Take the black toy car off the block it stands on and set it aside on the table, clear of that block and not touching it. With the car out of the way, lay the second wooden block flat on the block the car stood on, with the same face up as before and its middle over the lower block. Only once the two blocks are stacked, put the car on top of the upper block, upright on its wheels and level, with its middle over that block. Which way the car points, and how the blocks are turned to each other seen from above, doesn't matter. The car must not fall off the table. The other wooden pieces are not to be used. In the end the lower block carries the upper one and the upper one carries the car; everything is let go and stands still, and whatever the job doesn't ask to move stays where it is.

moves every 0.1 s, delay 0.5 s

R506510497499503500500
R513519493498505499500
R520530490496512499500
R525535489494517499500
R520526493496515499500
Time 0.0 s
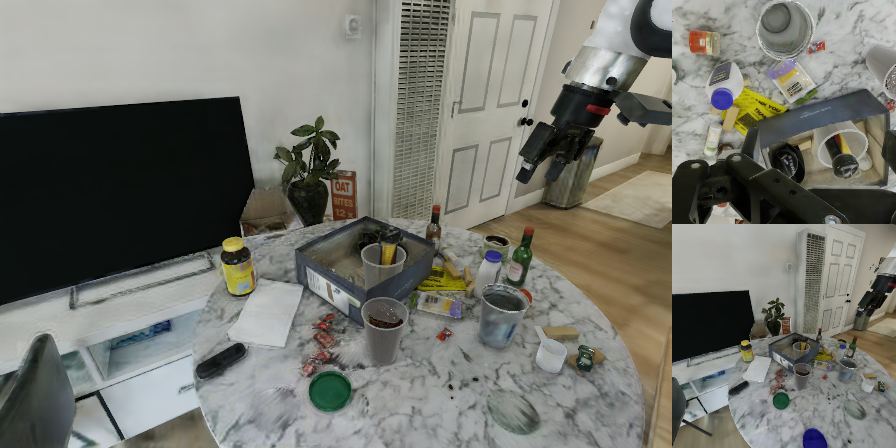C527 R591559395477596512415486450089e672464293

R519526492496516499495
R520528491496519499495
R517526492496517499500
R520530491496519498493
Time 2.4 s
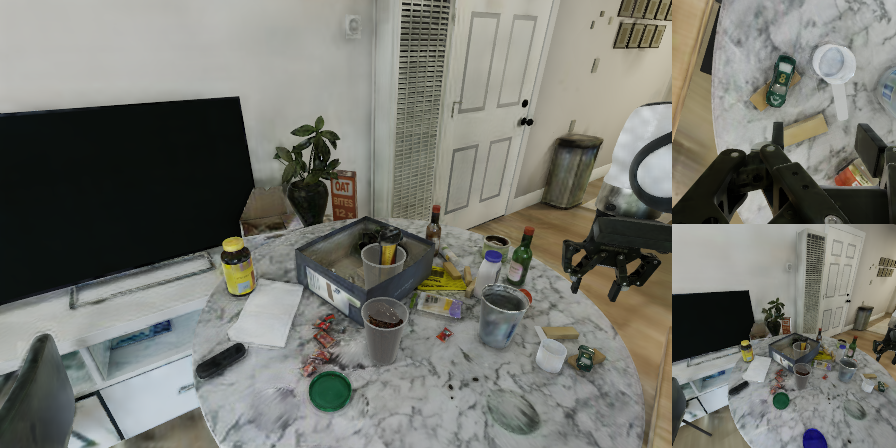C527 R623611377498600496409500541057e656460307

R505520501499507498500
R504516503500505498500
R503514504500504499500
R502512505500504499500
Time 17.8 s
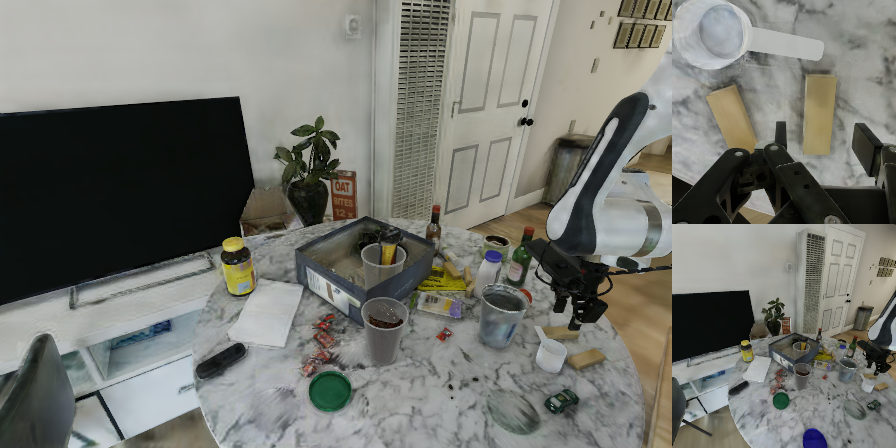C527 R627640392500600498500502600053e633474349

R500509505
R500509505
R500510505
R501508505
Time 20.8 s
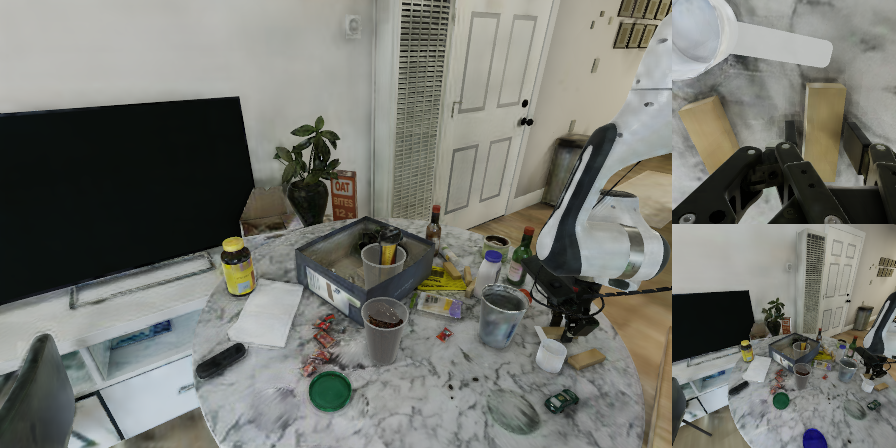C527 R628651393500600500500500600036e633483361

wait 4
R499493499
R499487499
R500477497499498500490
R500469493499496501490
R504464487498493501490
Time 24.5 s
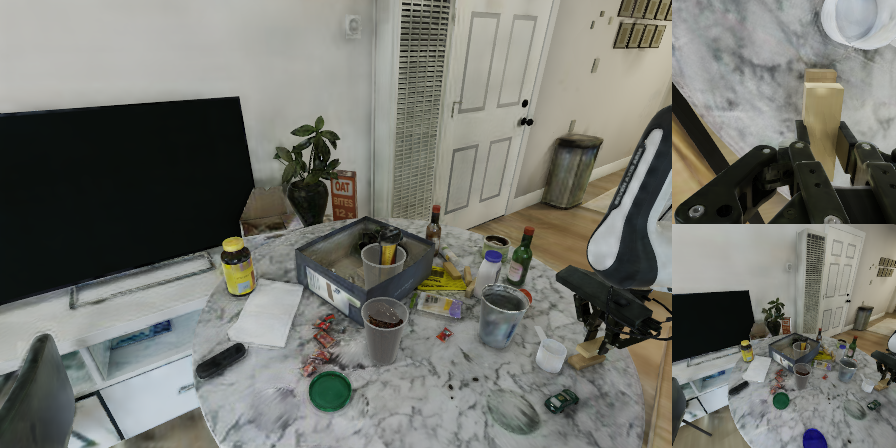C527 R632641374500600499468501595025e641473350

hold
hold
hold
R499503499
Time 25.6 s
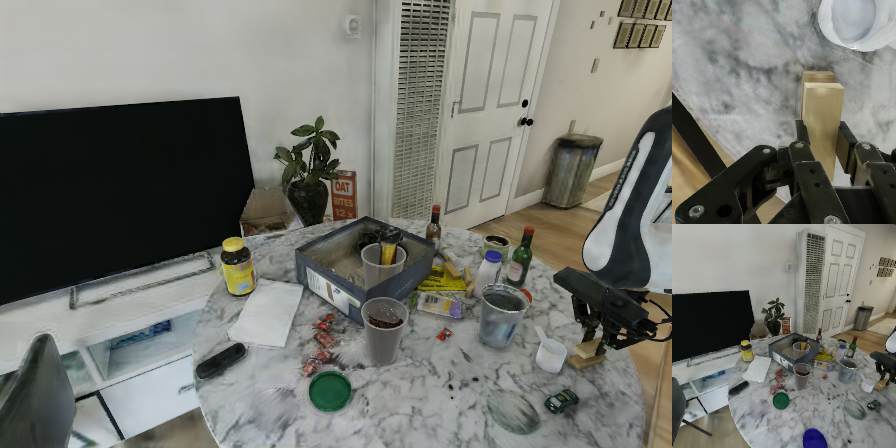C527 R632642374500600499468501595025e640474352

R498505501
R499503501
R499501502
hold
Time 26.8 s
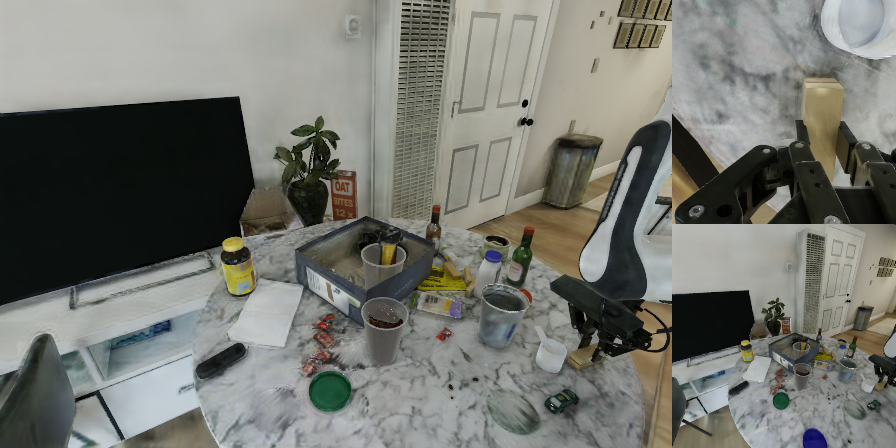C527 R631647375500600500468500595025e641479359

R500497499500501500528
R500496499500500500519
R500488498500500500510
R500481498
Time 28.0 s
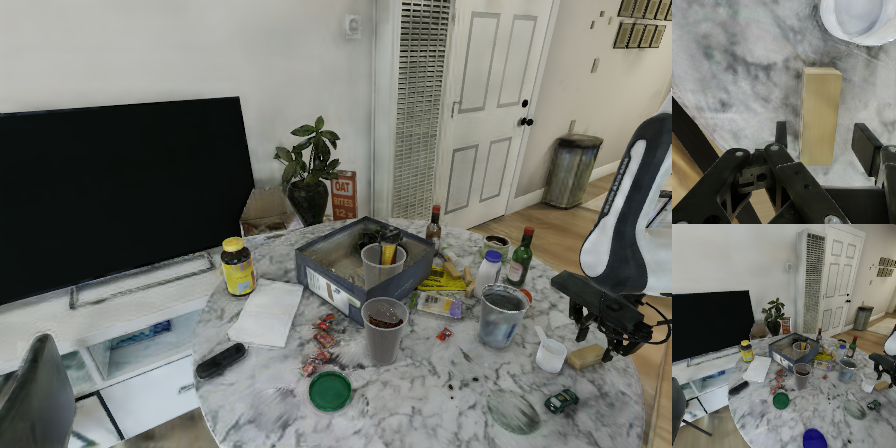C527 R633644375503600498468503595052e637475352

R468490462496498500500
R475493469497498501500
R480495475
R479495476498499501500
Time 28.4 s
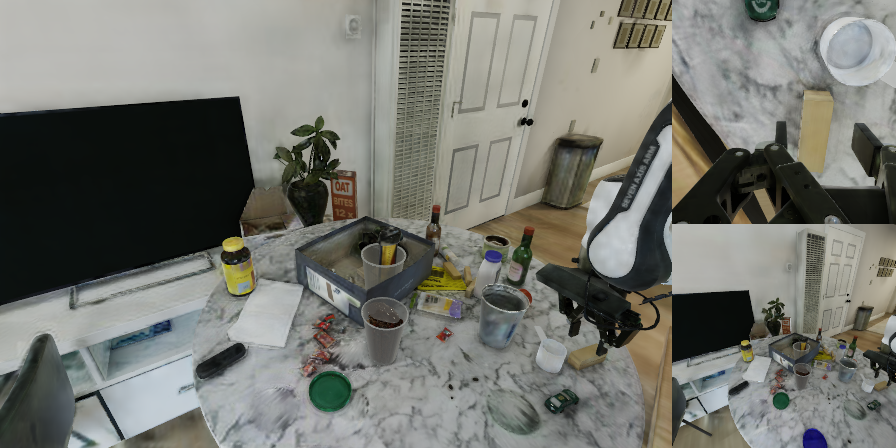C527 R626637373508600495465508593052e631469337

R479495476499499502500
R482495479
R485497482
R488498485
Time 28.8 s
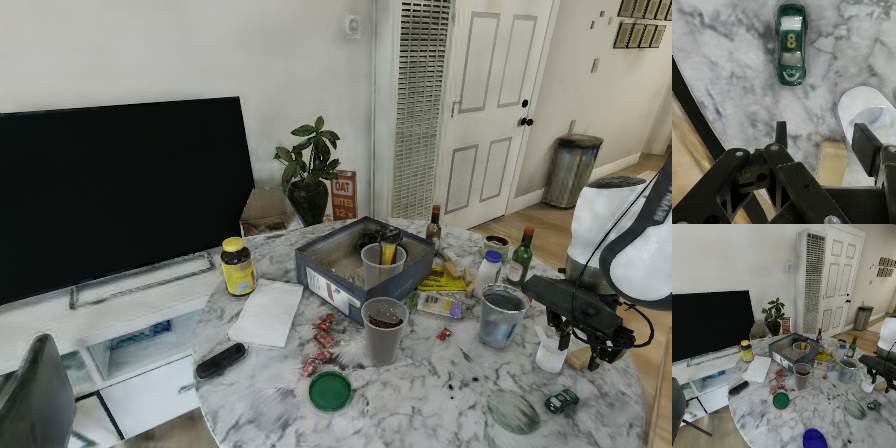C527 R614635362510599494461510592052e629467329

R489499487500500503500
R490501490
R492502491
R494504493
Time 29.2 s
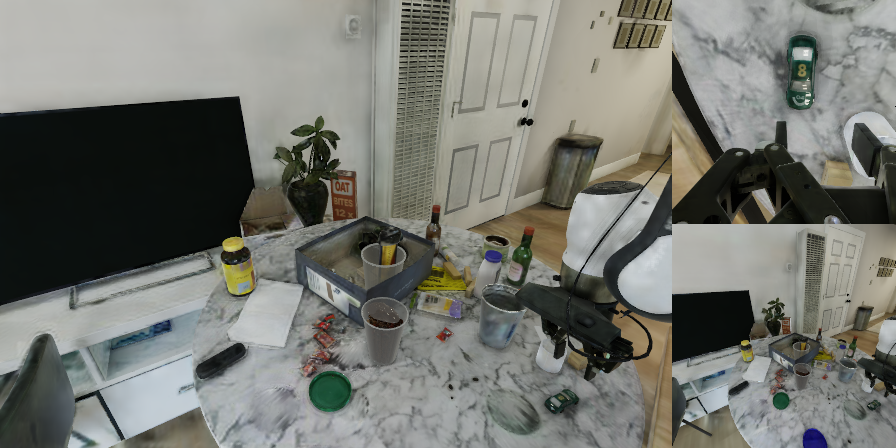C527 R608635357510599494459510591052e628467326

R496504495
R498503497
R498501499
hold
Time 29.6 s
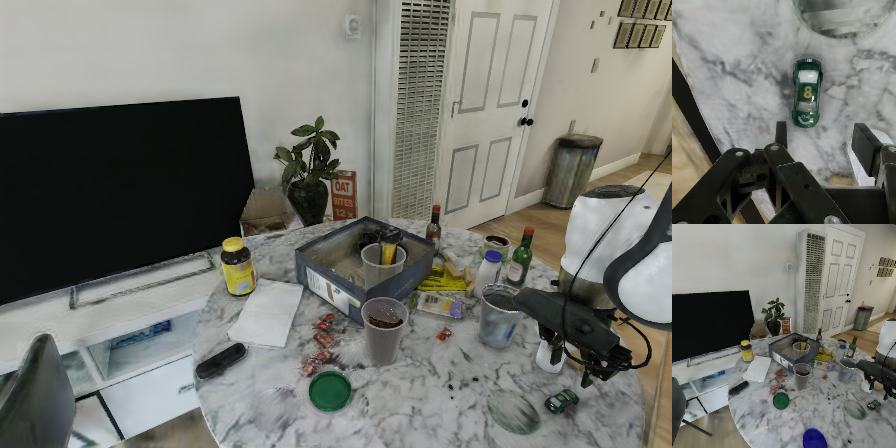C527 R605636353509599494460509591052e626467325

R498499501
R498499501
R498499501
R498499501
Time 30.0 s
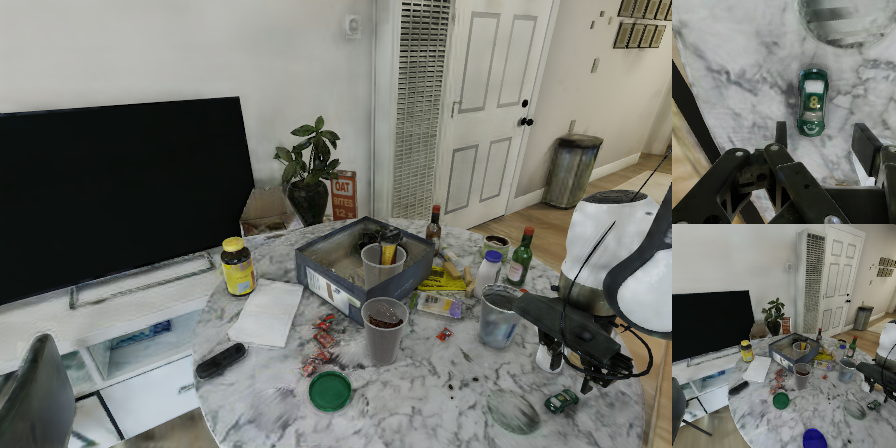C527 R604637352508599494460508591052e625468325

hold
hold
hold
hold
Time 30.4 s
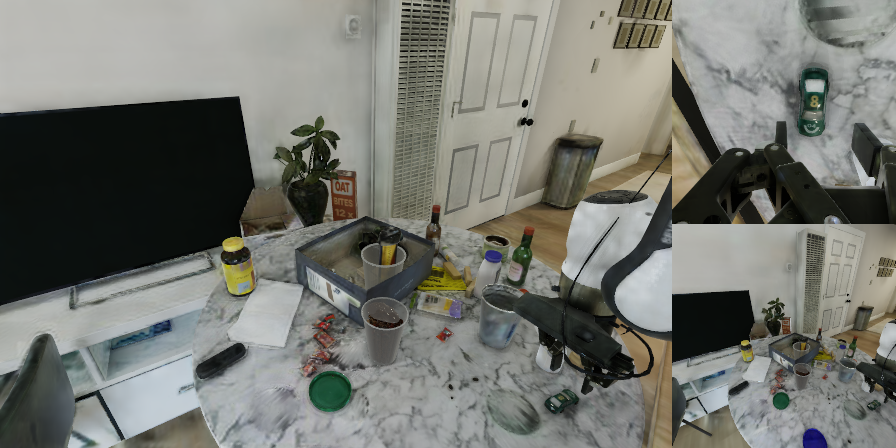C527 R604637352508600494459509591052e625468325

hold
R501511497501500502500
R502520496502501503500
R503521498503501503500e480519533
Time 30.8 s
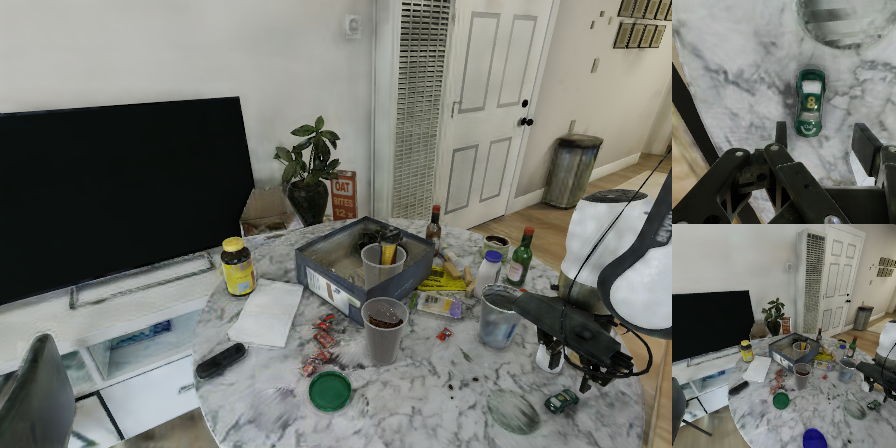C527 R604637352508600494459508591052e625468326

R505526499503501502500
R504526500503500502500
R501525500503500503500
R500522500503501503500
R499518500502500503500
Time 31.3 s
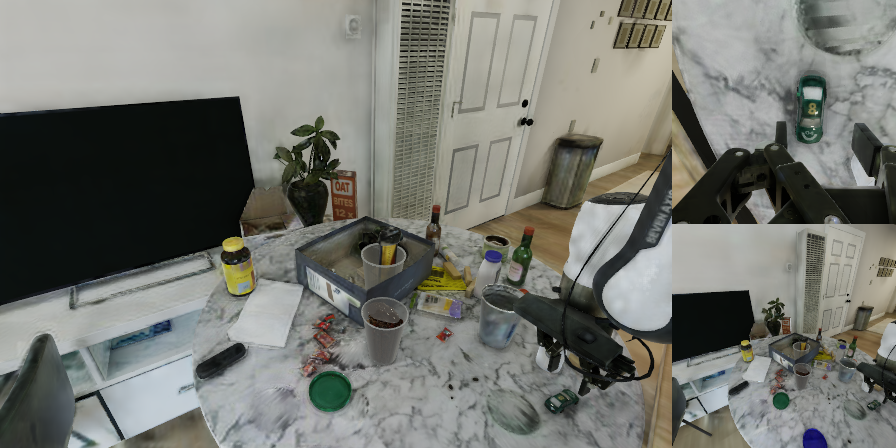C527 R603638351505600495459506591052e623469328

R498515499
R497514500
R496513500
R496513500
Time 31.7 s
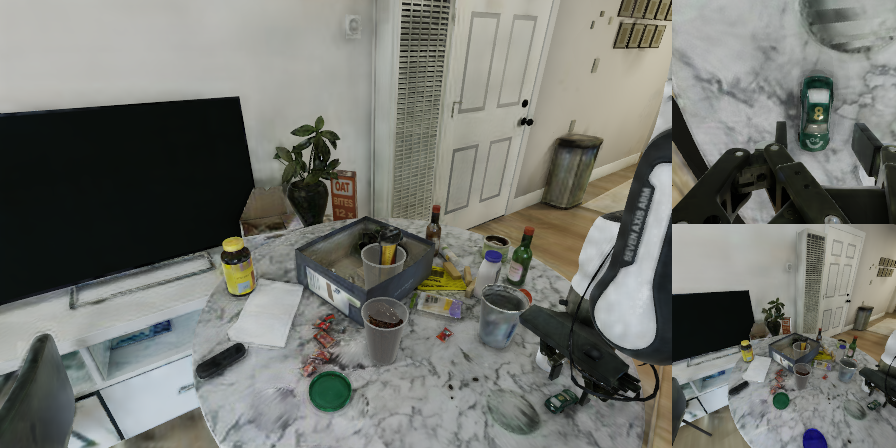C527 R605644351502600499460502592052e620475339

R496511500
R497509500
R498506500
R498504501
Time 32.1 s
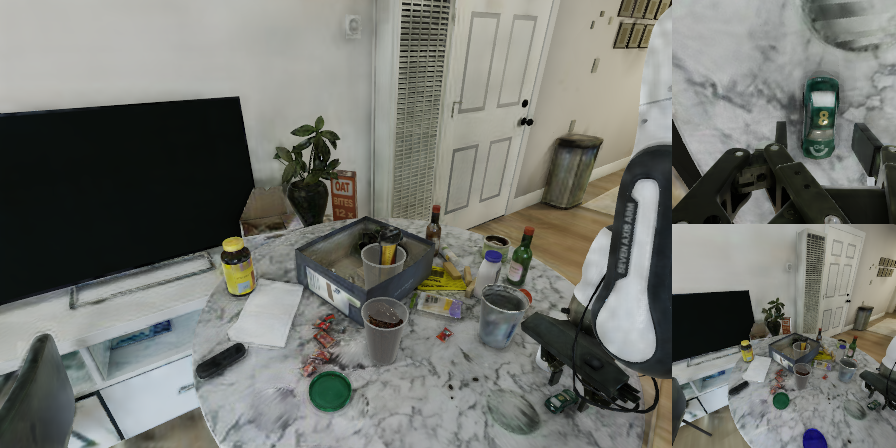C527 R605647351501600500461501592052e618480348

R499503501
R499502501
hold
hold
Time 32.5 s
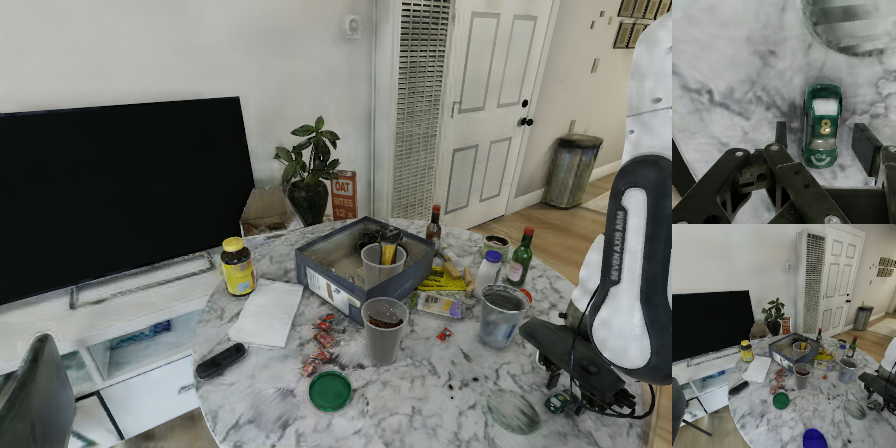C527 R605650351501600500461501592052e617483351

hold
hold
hold
hold
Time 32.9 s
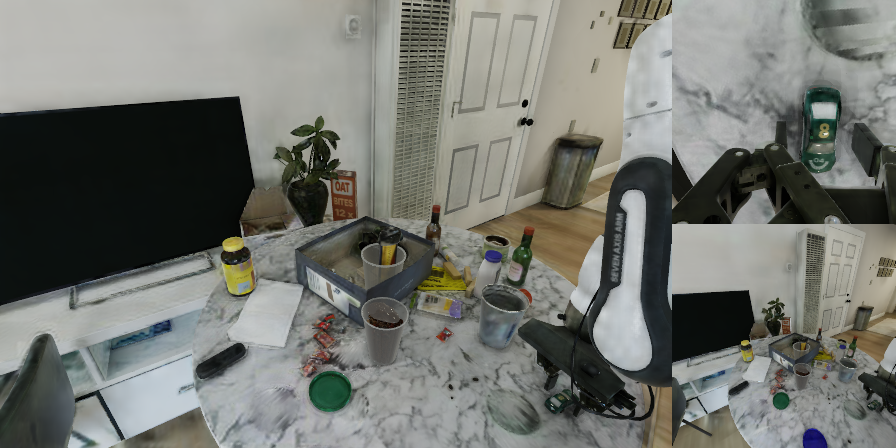C527 R604650351500600500459500591052e617484352

hold
R500499499500501500460
R500499499500500500460
R500499499500500500460
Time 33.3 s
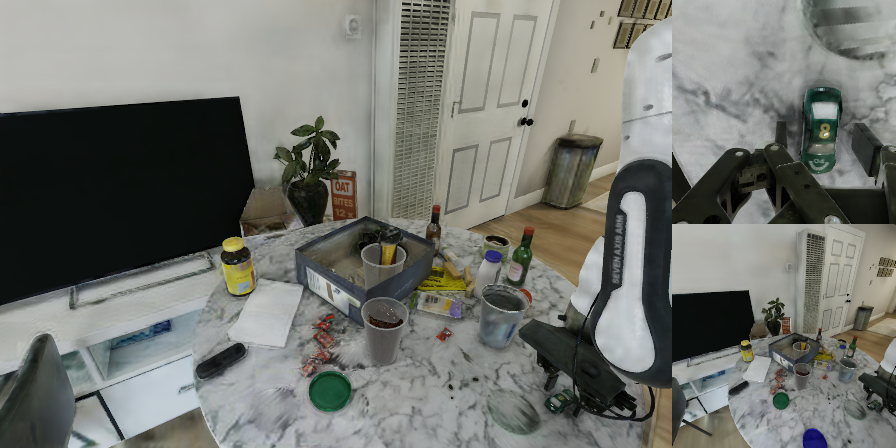C527 R604651351500600500459500591052e617485353

R500499499500500500461
R500499499500500500470
R501499499500500500474
R501499499500500500474
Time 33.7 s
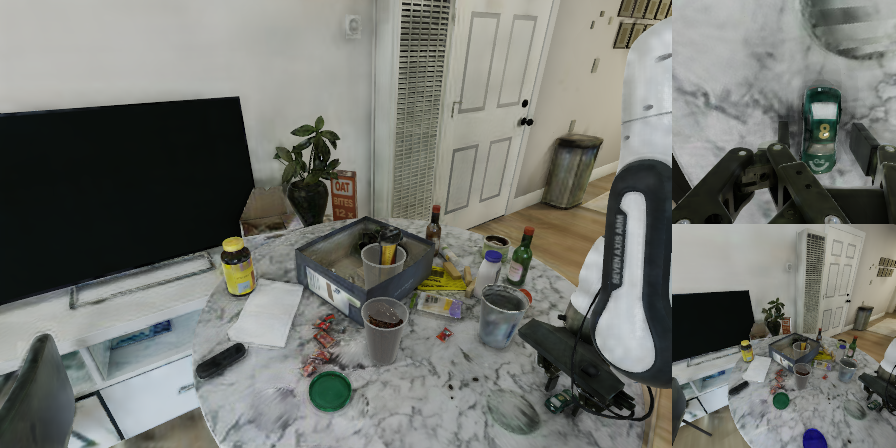C527 R604651351500600500460500592045e617485353

R500499499500500500474
hold
hold
hold
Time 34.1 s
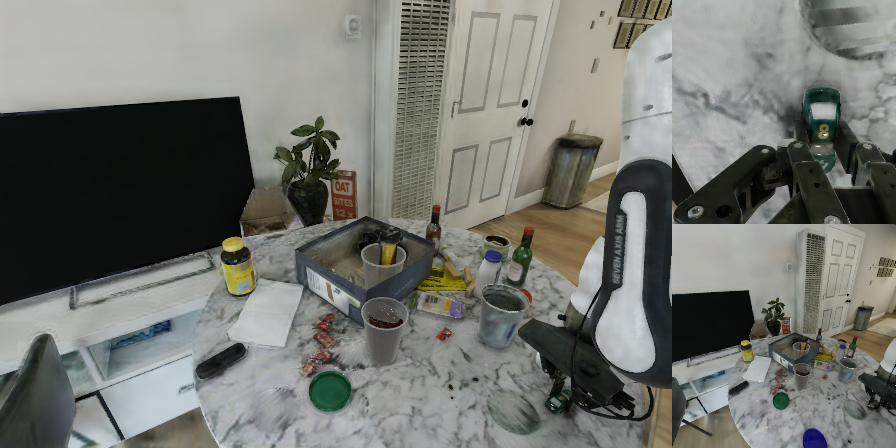C527 R604651351500600500460500592026e617484352

hold
R500493500
R500486500
R502476501497500496490
R504468500495501493490
R510459503492501491490
R511452505489501491490
R520459506487503493490e541460443
R534467507485505494490e545469470
R540475506486505495490e542478488
R542482513490506499490
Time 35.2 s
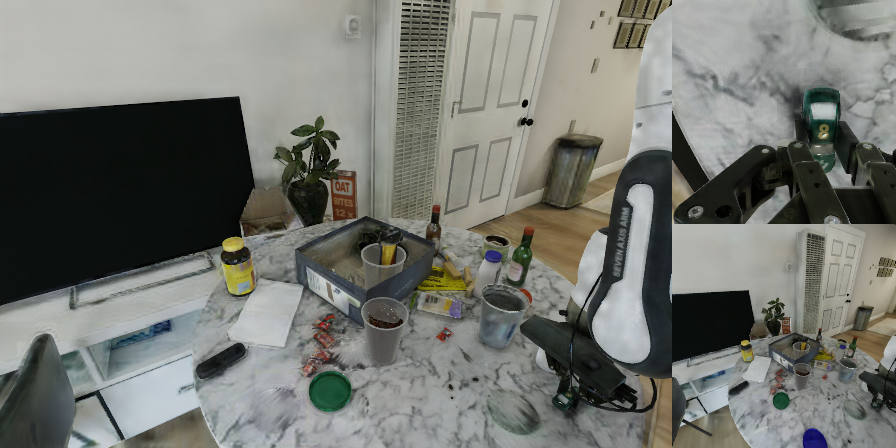C527 R608648351506600498461504592026e617479344

R536489519494505503490
R530494521496503505490
R525497528500502507490
R519498531504502509490
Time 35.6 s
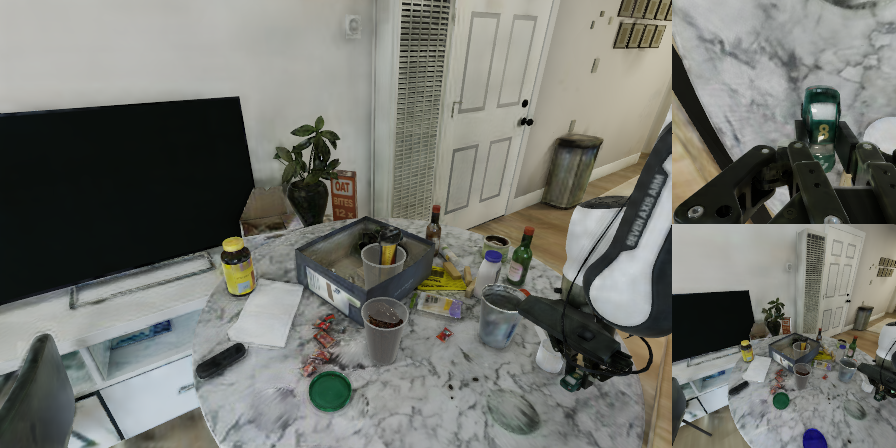C527 R613640355514599490462514592026e621471328

R512498530505501508490
R507502527507500507490
R504506525507500506490
R503508523507499505490
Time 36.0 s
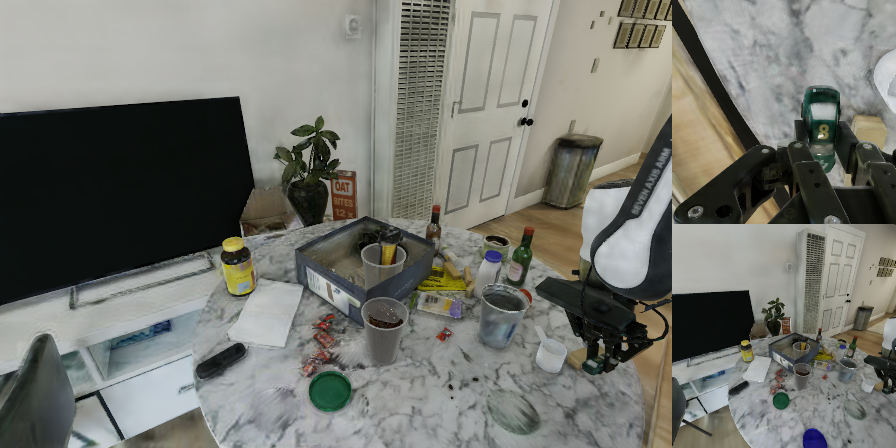C527 R625637361513598485468519593026e628468330

R504512520506499504490
R503514517505499503490
R501515514504499502490e492518534
R500515512503499502490e493518532
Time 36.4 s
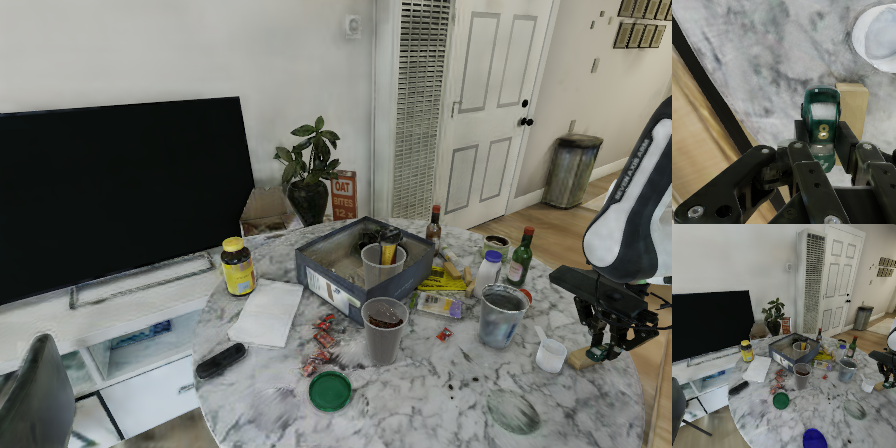C527 R630637367506599490470512595026e631468334

R498516510502499501490
R496517509502498501490
R496516509
R496514508
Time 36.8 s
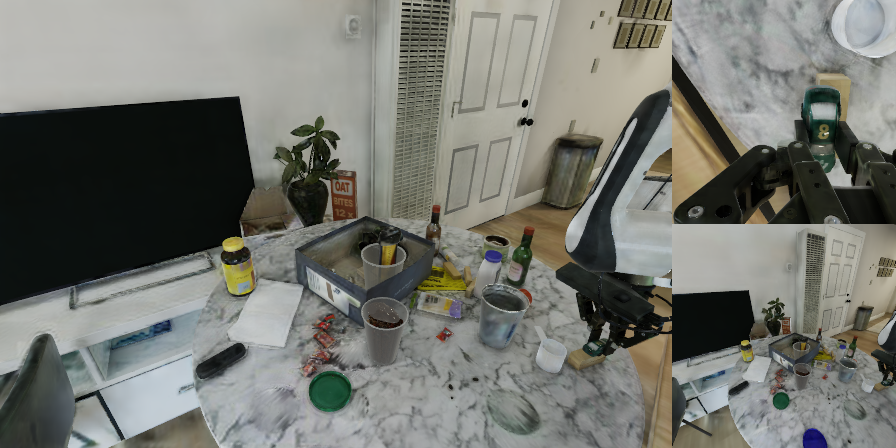C527 R632638371502600497470504595026e632470340

R496511508
R497508507
R498506507
R498505506
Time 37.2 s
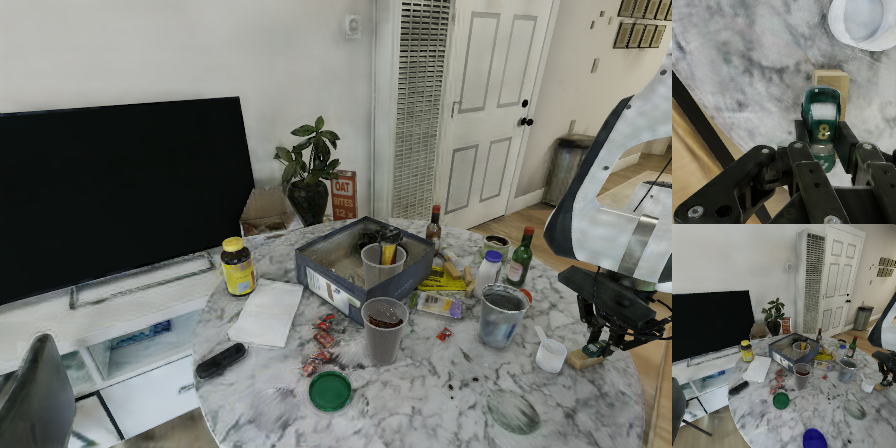C527 R632640372501600499469501595026e630473345

R499504505
R499504503
R500502501
hold
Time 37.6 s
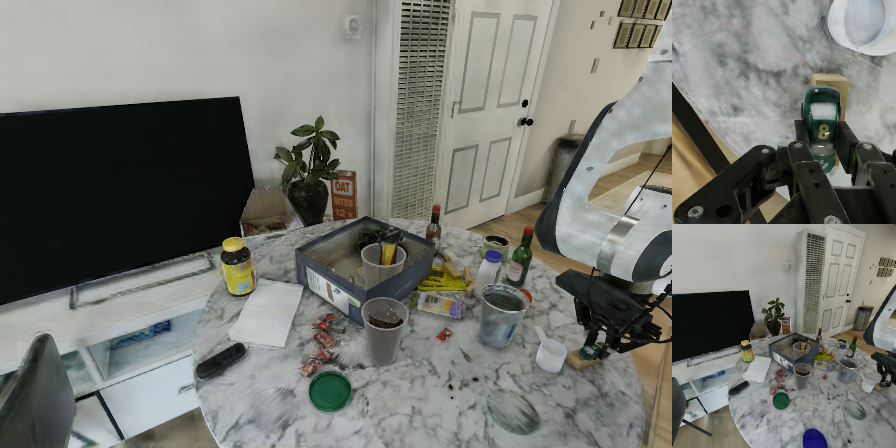C527 R632642372501600499468501595026e629475348

hold
hold
hold
hold
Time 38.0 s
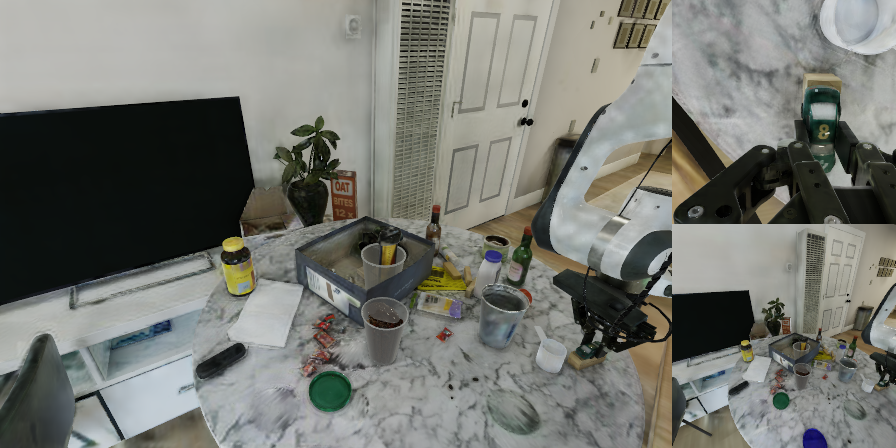C527 R631643374500600500469500595026e628477350

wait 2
R500498499500501501526
R500498499500501501526
R500496499500500501526
R500495499500500501519
R500488499498500500510
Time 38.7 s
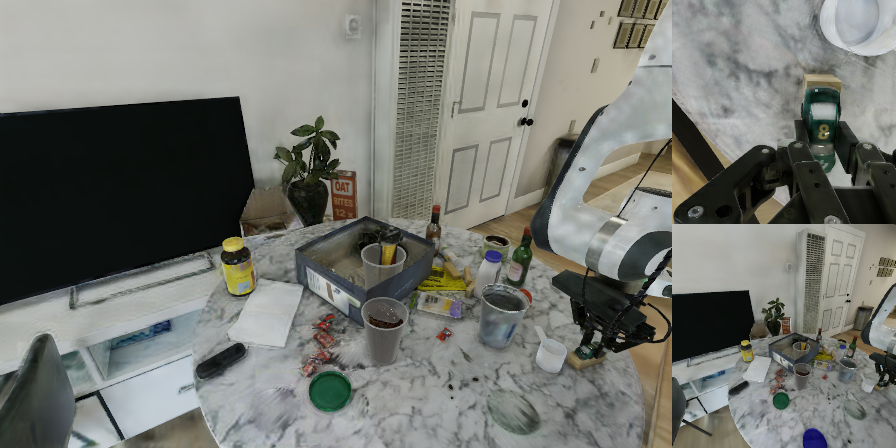C527 R631643374501600500468500595026e628477350

R500480499496500499500
R499469498495500498500e514466442
R496459492493501499500e528459430
R491446486491502499500e567452424
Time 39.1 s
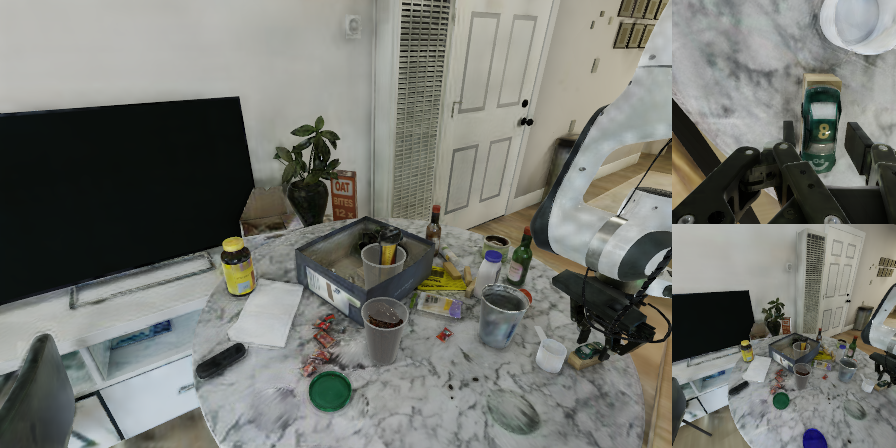C527 R631643374501600500469500595047e628477350

R488435482490502500500e606453424
R489443477490503500500e603460437
R494452474491503500500e596468448
R498462472492503499500e584476458
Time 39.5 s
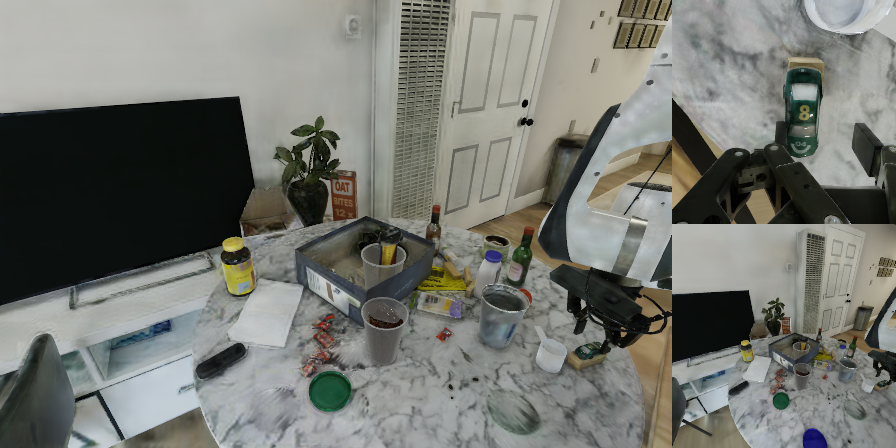C527 R633641379503600500467501594053e629475347

R500472471493503499500e570483468
R499481472495503500500e554489477
R496489476496503501500
R495495481496502501500
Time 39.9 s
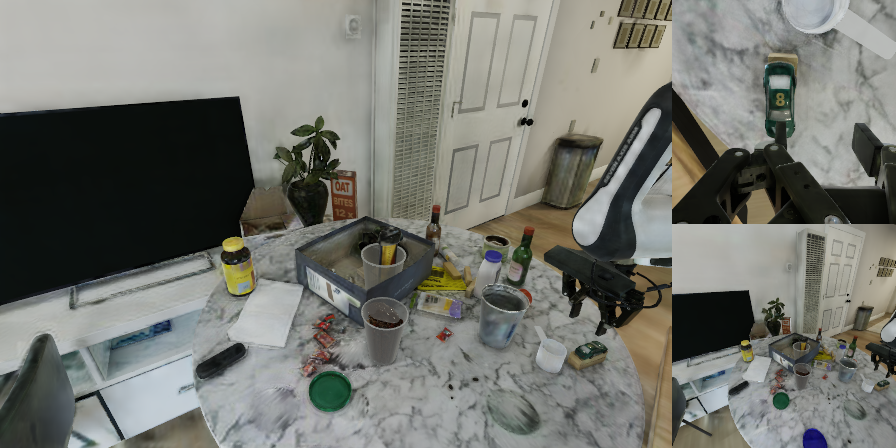C527 R631633383503600497466504594053e636468336

R497498486496501499500
R499499488497501499500
R499499489497501499500
R499499492
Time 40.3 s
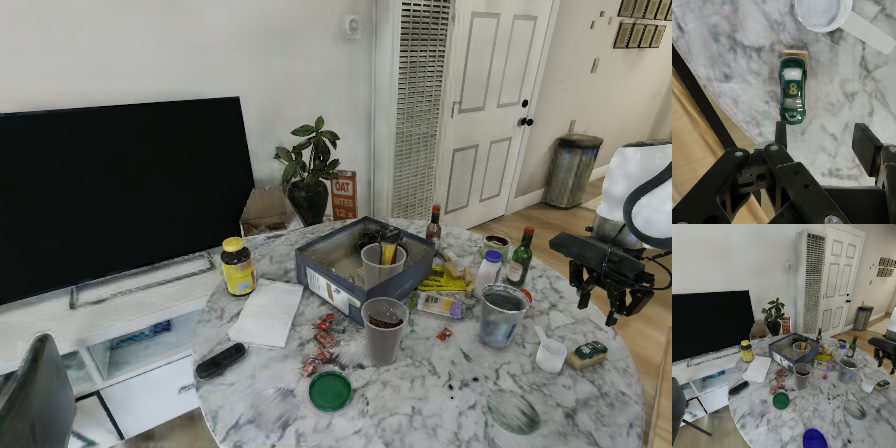C527 R632625380504600494467507594053e650463329

R499499494
R499499497
hold
hold
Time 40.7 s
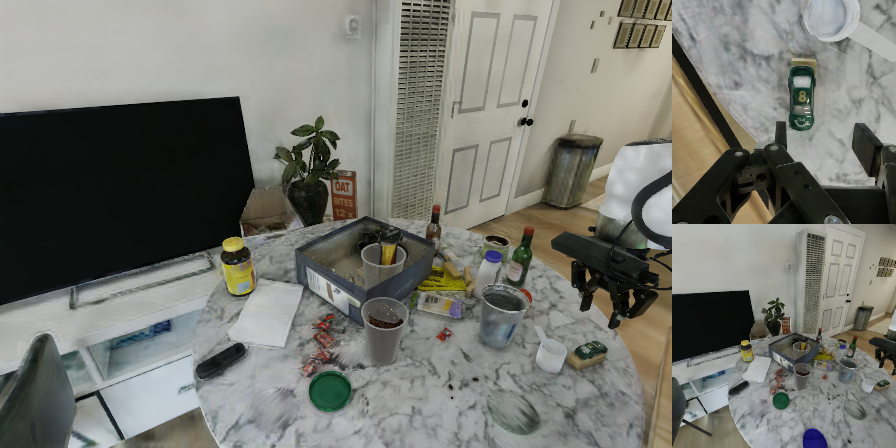C527 R631625377503600492468508594053e653462327

hold
hold
hold
hold
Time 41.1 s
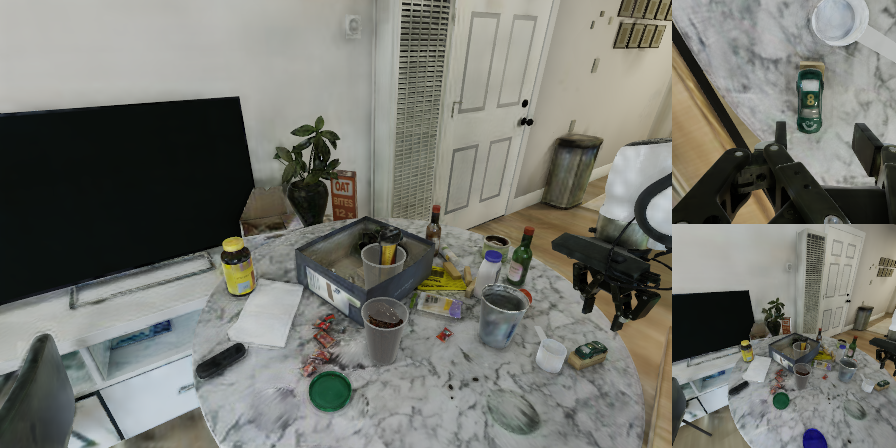C527 R631624376503600491469510594053e655462327

hold
hold
hold
hold
